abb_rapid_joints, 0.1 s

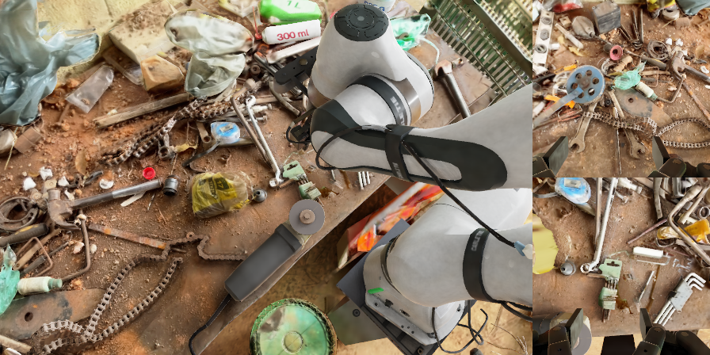R joints -2 -43 -5 -171 -5 134 3, 310 -356 222, 10 -2 -99, -10 -99 1, 64. L joints 9 -63 5 -164 -2 127 10, 345 384 396, 46 0 -89, 4 -100 2, 89. Camera 69 9 970, 30 -28 -91, -68 -73 0
T_ROB_R: MoveAbsJ [-2.4,-42.9,-4.9,-171.4,-5.4,134.1,2.9], vmax, fine, tool0;
T_ROB_R: g_MoveTo 63.9;
T_ROB_L: MoveAbsJ [8.8,-63.4,4.6,-163.7,-2.0,127.3,9.7], vmax, fine, tool0;
T_ROB_L: g_MoveTo 88.9;

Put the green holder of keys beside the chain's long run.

T_ROB_R: MoveAbsJ [-1.5,-31.6,-3.8,-171.2,-4.0,140.1,6.2], vmax, fine, tool0;
T_ROB_R: g_MoveTo 64.2;
